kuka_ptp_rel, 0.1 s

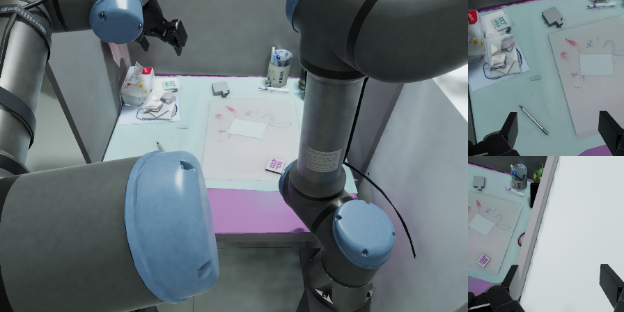R joints 28 -96 48 -52 -64 -77, 386 -462 662, 45 6 -89, 26 -96 6, 77. L joints -77 -58 -117 -69 77 24, 398 150 375, 47 -14 -87, -27 -96 1, 78. Camera -336 -2 755, 70 -2 -71, -2 -100 1

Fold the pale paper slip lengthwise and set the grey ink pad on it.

R: PTP_REL {A1 2.22, A2 -1.54, A3 4.64, A4 -1.99, A5 -0.41, A6 -5.07}
R: GRIP(68.0)
L: PTP_REL {A1 -0.24, A2 -2.87, A3 -1.26, A4 2.60, A5 -2.61, A6 4.99}
L: GRIP(69.8)
